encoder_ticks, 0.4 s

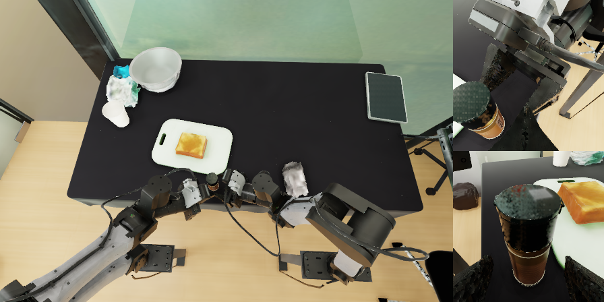R joints 51 111 32 59 -21 -6, 233 69 50, 28 90 -33, 95 -31 -2, 68. L joints -31 54 15 7 32 17, 185 85 104, 32 -83 -45, -93 -37 2, 0. Camera 38 27 805, 39 2 -92, 4 -100 -1
2627,3312,2418,2714,1808,1984,68,1692,2664,2216,2129,2416,2244,0

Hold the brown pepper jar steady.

2638,3337,2457,2728,1822,1995,67,1702,2702,2228,2169,2422,2252,0
